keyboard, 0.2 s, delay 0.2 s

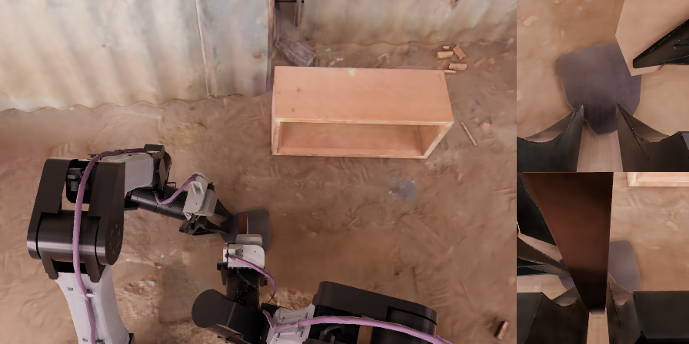R -17 809 240, 1 17 98, 100 0 -1, 13. L -55 841 287, 93 32 -17, -19 4 -98, 32. Camera 864, 1 90 43, 100 -1 0

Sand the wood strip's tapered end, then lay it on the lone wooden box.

R> f5 x13 L> a3 f5 s2 e1 j2 x1
